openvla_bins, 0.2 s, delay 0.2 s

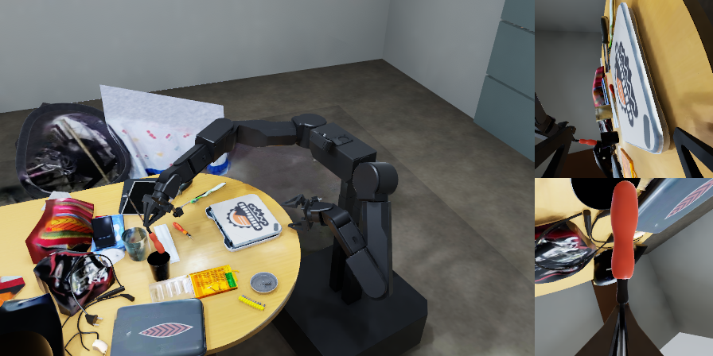R -398 151 1638, -40 86 -30, 70 8 -71, 5. L 78 142 1913, -91 5 42, 27 84 47, 98. Base. Camera 1272, 0 -83 -56

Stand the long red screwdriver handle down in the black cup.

130 133 128 129 128 127 0 128 128 128 128 128 128 255 128 128 128
